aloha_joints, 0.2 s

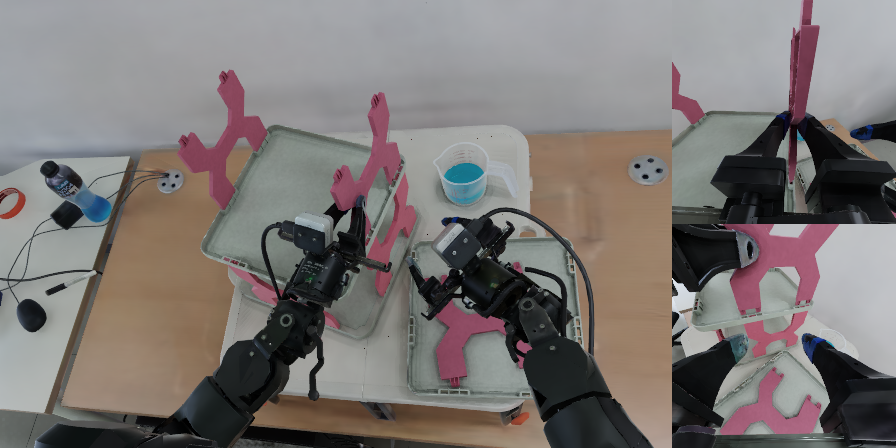R joints 19 48 -34 85 35 28 3, 366 -101 232, 64 72 -27, 76 -64 11, 66. L joints -15 -9 38 93 -12 23 8, 399 -7 295, 96 -28 1, -28 -96 0, 8. Camera -3 -203 993, 44 27 -86, 14 -96 -23
[-0.253, -0.149, 0.670, 1.631, -0.209, 0.399, 0.132, 0.08, 0.324, 0.831, -0.599, 1.487, 0.606, 0.492, 0.047, 0.70]

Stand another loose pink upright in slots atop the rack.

[-0.253, -0.149, 0.670, 1.628, -0.210, 0.397, 0.126, 0.00, 0.324, 0.831, -0.599, 1.487, 0.606, 0.492, 0.047, 0.71]
